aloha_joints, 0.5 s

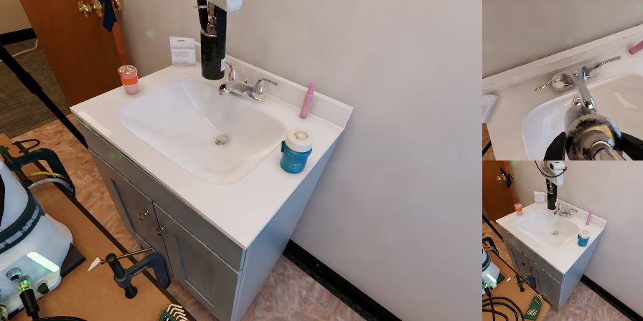R joints -49 3 54 -121 -8 125 76, 546 34 184, 5 -2 -100, -32 -95 0, 65. Camera 37 -415 432, 59 38 -71, 60 -80 7
[-0.857, 0.058, 0.939, -2.117, -0.140, 2.181, 1.324, 0.80]

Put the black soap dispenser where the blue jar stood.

[-0.619, 0.217, 1.017, -2.064, -0.330, 2.181, 1.666, 0.28]
